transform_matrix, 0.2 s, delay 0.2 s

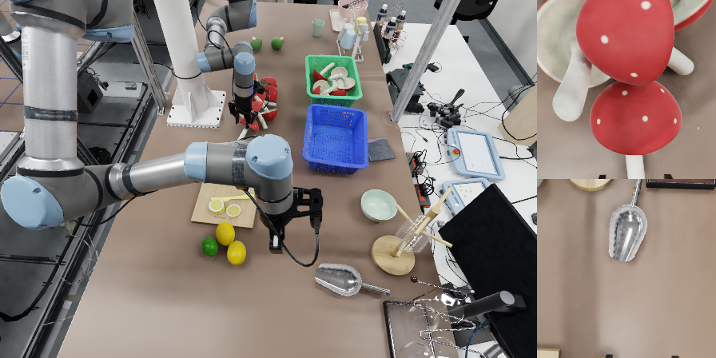R 434 -835 332, 10 -6 -99, -1 -100 5, 52. L 252 -188 91, -10 -3 -99, 88 -47 -7, 51. Camera 420 -1130 1011, -3 57 -82, 100 6 1
right matrix: 0.995 -0.014 0.095 0.434 -0.009 -0.998 -0.056 -0.835 0.096 0.055 -0.994 0.332; gripper: 0.052
left matrix: 0.467 0.879 -0.097 0.252 0.881 -0.471 -0.031 -0.188 -0.073 -0.071 -0.995 0.091; gripper: 0.051

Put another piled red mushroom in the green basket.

right matrix: 0.995 -0.015 0.095 0.434 -0.010 -0.998 -0.055 -0.835 0.096 0.054 -0.994 0.332
left matrix: 0.440 0.888 -0.135 0.256 0.897 -0.441 0.018 -0.190 -0.044 -0.129 -0.991 0.079; gripper: 0.042
